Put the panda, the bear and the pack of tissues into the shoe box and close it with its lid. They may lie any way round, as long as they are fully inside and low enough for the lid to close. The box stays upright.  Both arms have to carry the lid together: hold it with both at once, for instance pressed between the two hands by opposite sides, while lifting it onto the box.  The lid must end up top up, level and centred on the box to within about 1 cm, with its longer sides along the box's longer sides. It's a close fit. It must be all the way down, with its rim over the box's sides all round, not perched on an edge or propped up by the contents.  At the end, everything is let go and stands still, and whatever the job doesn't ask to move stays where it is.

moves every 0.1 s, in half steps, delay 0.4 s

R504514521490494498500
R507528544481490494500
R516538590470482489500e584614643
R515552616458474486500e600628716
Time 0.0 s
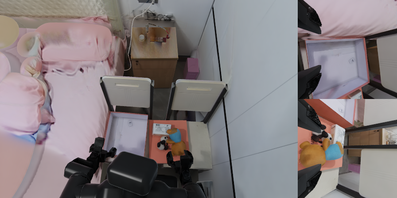C565 R556807305492559581600500509082e566739180 L443807310509583555598503480082e420755203

R523538613465476485500e577596710
R513522591478484490500
R505514544489492495500
R502504516
hold
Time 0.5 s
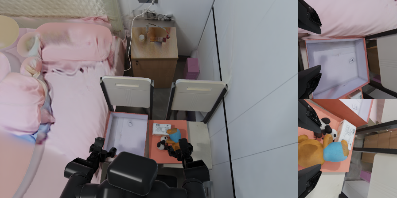C565 R559820322487581558597497526082e578756204 L443807310509583555598503480082e420755203

hold
hold
R496514505
R493526512
R488546528500502500500
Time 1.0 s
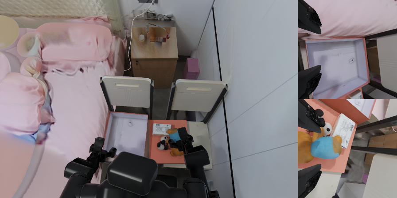C565 R560822328487583554596496529082e582761221 L443807310509583555598503480082e420755203

R488562538
R486564537
R492556534
R493538525
R495524515
R494512508
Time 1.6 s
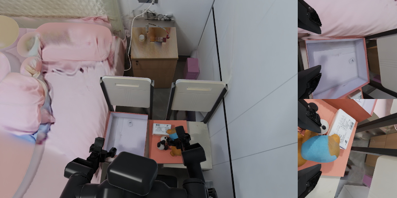C565 R557833334487584553596496529082e580763225 L443807310509583555598503480082e420755203

R497504503
R497500501
R497500501
R497500501
hold
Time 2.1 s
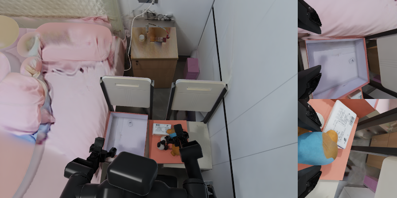C565 R557839338488584553596496528082e579764229 L443807310509583555598503480082e420755203

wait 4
R498500499500500500460
R498500499500500500460
R498500499499500502460
R499502497499500502460
R499502497499500502460
R499502497500500500460
R499488497
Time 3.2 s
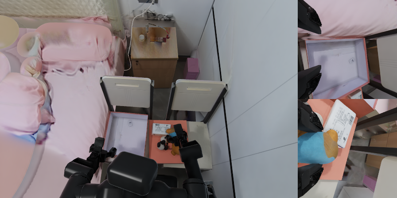C565 R557838338488583554596496528071e579764229 L443807310509583555598503480082e420755203

R498472495
R494442498
R494420504
R460416522506504502490
R430420535508506506490
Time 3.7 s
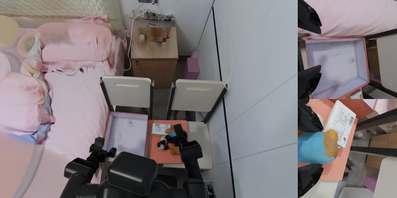C565 R555837337487584553596497529071e578764229 L443807310509583555598503480082e420755203

R404426541509504508490
R400432539509504508490e436516542
R395444531508504508490e434512537
R398456523507504505490
R391470509506502502490
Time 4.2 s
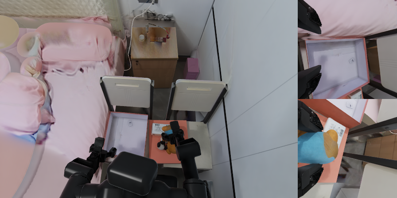C565 R545822339486583554597500526071e571766232 L443807310509583555598503480082e420755203

R384480500
R378492490501500503490
R385496494
R387500490
R385500489
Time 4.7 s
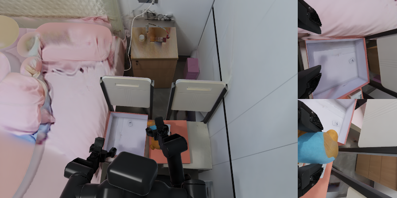C565 R513811342483580558597504524071e553769240 L443807310509583555598503480082e420755203

R412500492503500499490
R438498497
R475498502
R495496507
R508496508
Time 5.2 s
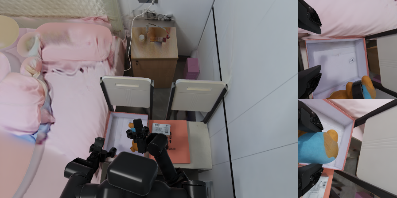C565 R485811339482579558597505523071e550768246 L443807310509583555598503480082e420755203

R508496508
R506496507
R506496507
R505498504
R504500502
hold
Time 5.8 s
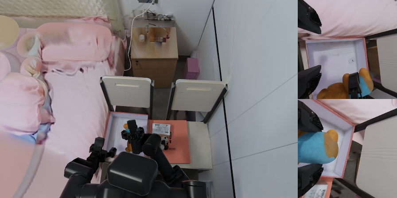C565 R481811339482579559597505523071e549768248 L443807310509583555598503480082e420755203

hold
hold
R498518499496500500490
R496536498494500499490
R494566499487500499490
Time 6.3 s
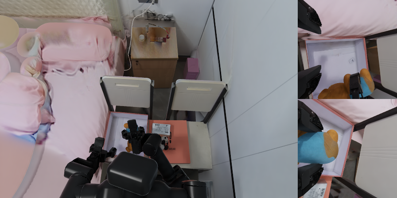C565 R482811339483579559597504523071e549768249 L443807310509583555598503480082e420755203

R492586499484498497490e514492539
R493596497482498496490e513490545
R496596498485498495490
R494588498484498497490
R495578496486500498490
R496564500490500498490e503488538
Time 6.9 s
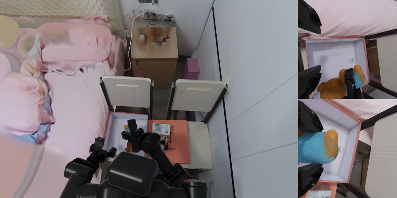C565 R480827339483585550597506522071e550767254 L443807310509583555598503480082e420755203

R497556497492498499490e506488537
R502542501
R503530499
R501516498498500499514
R499506497498500499512e505494513
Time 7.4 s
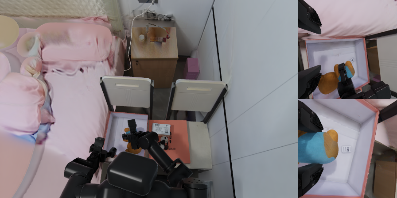C565 R479845339483590541597508522071e549764262 L443807310509583555598503480082e420755203

R499502497498500499511e506496511
R502500501501498498506
hold
hold
hold
